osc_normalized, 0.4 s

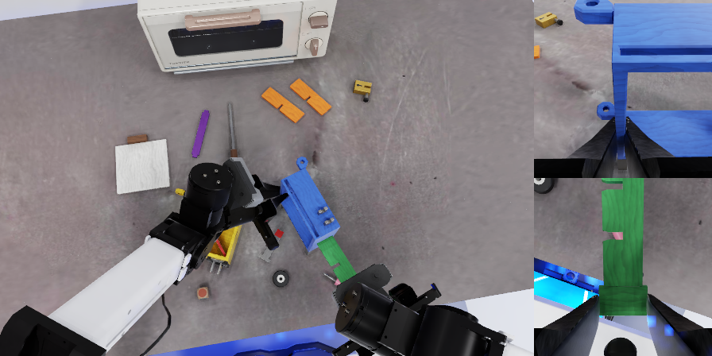R 149 -153 101, 23 1 -97, 37 -92 8, 37. L 370 -49 73, 30 -82 -49, -94 -34 0, 6. Camera 153 10 764, 34 -4 -94, -14 -99 0

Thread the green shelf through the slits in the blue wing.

[-0.020, 0.005, 0.005, -0.015, -0.004, -0.020, 0.44, 0.004, 0.002, 0.000, 0.001, -0.001, 0.005, 1.00]
